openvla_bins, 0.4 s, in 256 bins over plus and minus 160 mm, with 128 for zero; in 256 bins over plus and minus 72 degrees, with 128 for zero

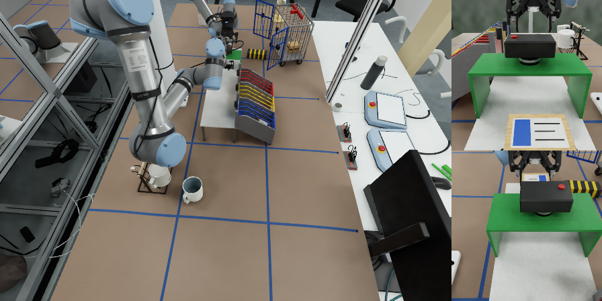R -26 -436 1229, 5 -9 99, 100 6 -5, 81. L 4 -649 1457, -7 99 -13, -100 -6 4, 67. Camera 1007, 0 -57 -82

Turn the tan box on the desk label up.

128 128 128 128 128 128 237 128 129 130 127 128 128 255
